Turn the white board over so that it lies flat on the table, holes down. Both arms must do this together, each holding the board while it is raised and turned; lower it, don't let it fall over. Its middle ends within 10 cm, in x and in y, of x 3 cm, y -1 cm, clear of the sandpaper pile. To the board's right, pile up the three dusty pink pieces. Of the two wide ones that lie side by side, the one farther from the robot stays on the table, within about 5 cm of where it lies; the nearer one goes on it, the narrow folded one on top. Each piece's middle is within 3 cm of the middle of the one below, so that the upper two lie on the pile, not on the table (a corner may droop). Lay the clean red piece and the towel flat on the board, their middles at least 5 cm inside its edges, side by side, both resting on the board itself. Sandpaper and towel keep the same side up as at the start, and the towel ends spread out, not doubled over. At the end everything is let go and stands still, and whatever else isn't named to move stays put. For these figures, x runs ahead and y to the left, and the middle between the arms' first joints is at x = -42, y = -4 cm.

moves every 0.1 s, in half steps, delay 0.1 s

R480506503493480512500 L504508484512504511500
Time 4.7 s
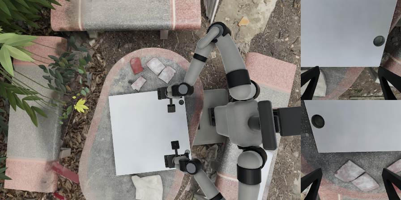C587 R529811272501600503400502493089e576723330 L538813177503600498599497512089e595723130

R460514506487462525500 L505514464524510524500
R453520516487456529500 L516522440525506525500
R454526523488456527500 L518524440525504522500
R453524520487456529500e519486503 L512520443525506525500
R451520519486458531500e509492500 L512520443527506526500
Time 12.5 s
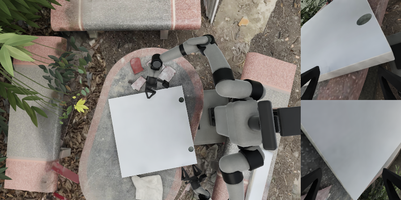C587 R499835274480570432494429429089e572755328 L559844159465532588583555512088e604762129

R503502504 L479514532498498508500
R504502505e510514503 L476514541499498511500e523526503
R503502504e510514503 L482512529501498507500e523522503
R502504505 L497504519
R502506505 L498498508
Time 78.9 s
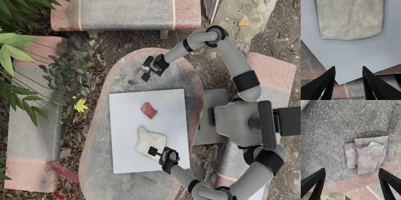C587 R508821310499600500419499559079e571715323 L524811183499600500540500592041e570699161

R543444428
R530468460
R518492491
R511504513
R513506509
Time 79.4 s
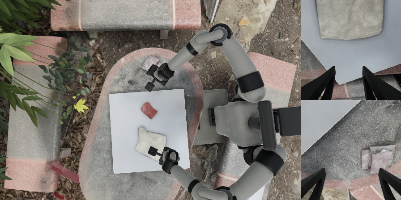C587 R512811297498600499419499558079e573710323 L524811183499600500540500592041e570699161

R515508510
R513508509
R513506509
R513506509
R514508507
R514508507
R514506507
R514506507
R514506507
R514508507
R516508508
R511506506
R509504505
R509504505
R509504505
R509504505
R509504505
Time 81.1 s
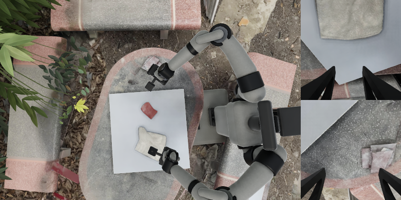C587 R513812298499600500419499558079e574710323 L524811183499600500540500592041e570699161

R507504504
R507504504
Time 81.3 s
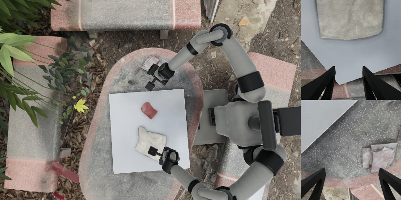C587 R513812298499600500419500559079e574710323 L524811183499600500540500592041e570699161

done
